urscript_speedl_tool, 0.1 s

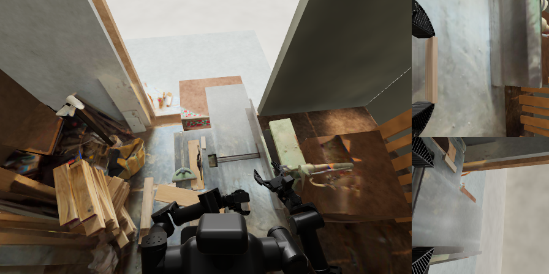R 307 960 358, -39 26 88, 91 0 41, 105. L 239 1144 183, 71 70 6, 8 0 -100, 90. Camera 1181, -1 87 49, 100 1 0

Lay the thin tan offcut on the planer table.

speedl(in_tool([0.000, 0.000, 0.000, 0.00, 0.00, 0.00]), a=5) # right
rq_move(0) # right
speedl(in_tool([-0.028, 0.016, 0.029, -0.03, -0.03, -0.02]), a=5) # left
rq_move(136) # left
